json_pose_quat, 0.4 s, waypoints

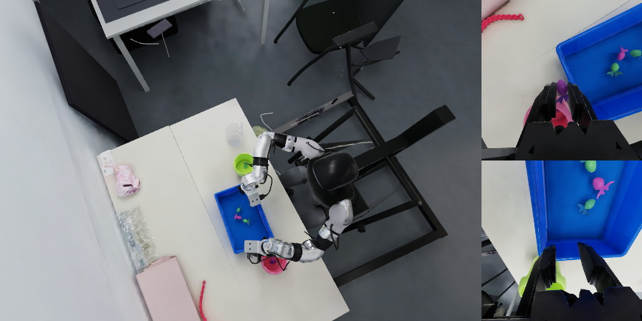R 296 -110 111, 9 5 -99, 99 6 9, 37. L 362 148 135, 47 -7 -88, -39 -91 -14, 16. Camera 412 123 1427, -11 -28 -95, -94 35 0
{"right": {"position": [0.296, -0.110, 0.111], "rotation": [0.015, 0.682, 0.729, 0.050], "gripper": 0.037}, "left": {"position": [0.362, 0.148, 0.135], "rotation": [0.020, -0.946, 0.211, -0.245], "gripper": 0.016}}

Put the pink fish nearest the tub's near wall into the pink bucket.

{"right": {"position": [0.332, -0.023, 0.088], "rotation": [0.037, 0.491, 0.867, 0.084]}, "left": {"position": [0.281, 0.225, 0.118], "rotation": [-0.028, -0.969, 0.210, -0.127], "gripper": 0.010}}
